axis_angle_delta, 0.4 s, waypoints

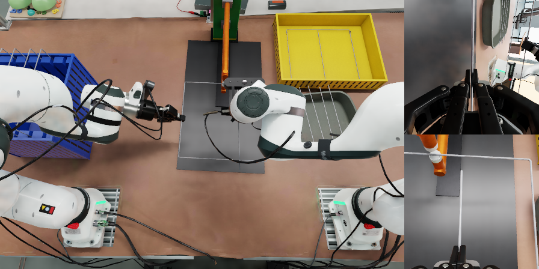R 321 -74 227, 36 -3 -93, -3 -100 2, 4. L 324 140 173, -5 -87 -48, -3 -48 88, 6. Camera -48 32 1041, 33 3 -94, 0 -100 -3

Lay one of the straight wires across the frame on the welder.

right position: 1.9 5.0 -3.7; rotation: 0.44 -0.63 -0.65 2.5; gripper: 0.0
left position: 0.0 0.0 0.0; gripper: 0.0
